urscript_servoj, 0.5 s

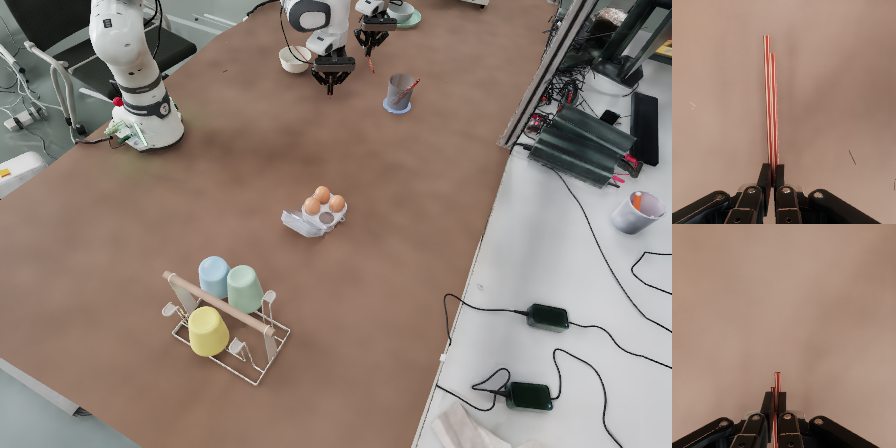R joints 43 19 3 -128 2 149 100, 382 -127 68, -1 2 -100, -83 -56 -1, 7. L joints -12 22 -28 -132 19 150 1, 389 183 47, -3 -1 -100, -82 -58 3, 8. Camera 848 -1139 871, -21 54 -82, 89 44 6
servoj([0.7449, 0.3399, 0.0471, -2.2318, 0.0396, 2.5923, 1.7369]) # right
rq_move(233) # right
servoj([-0.2054, 0.3906, -0.4866, -2.3046, 0.3259, 2.6151, 0.0214]) # left
rq_move(233) # left

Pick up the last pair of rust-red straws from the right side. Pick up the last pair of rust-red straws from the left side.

servoj([0.8300, 0.5839, 0.0181, -1.9161, 0.0013, 2.5065, 1.8906]) # right
servoj([-0.3617, 0.3763, -0.5111, -2.2931, 0.3724, 2.5932, -0.1137]) # left
rq_move(234) # left
